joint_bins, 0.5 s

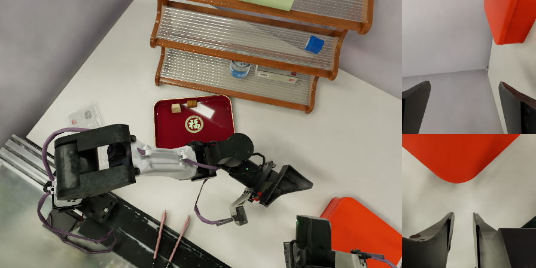R joints 25 68 38 -55 21 77, 169 -262 54, 21 -30 -93, -82 -58 0, 22. L joints -53 120 63 46 44 99, 301 -169 151, -4 -99 -12, 2 12 -99, 86. Camera 150 -2 761, 23 14 -96, 51 -86 0

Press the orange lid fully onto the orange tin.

103 134 130 141 125 102 66 128 128 128 128 128 128 255
